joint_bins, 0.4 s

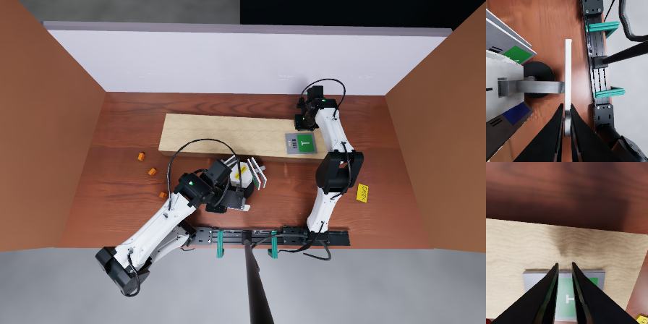R joints 1 126 113 -63 0 -3, 488 -247 109, 24 1 -97, 7 -100 1, 20. L joints -37 66 61 -75 19 57, 120 82 179, -7 -35 -93, -99 14 2, 7. Camera 23 32 896, 34 -1 -94, 1 -100 1

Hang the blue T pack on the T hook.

128 128 128 128 128 128 51 136 133 129 131 131 136 0
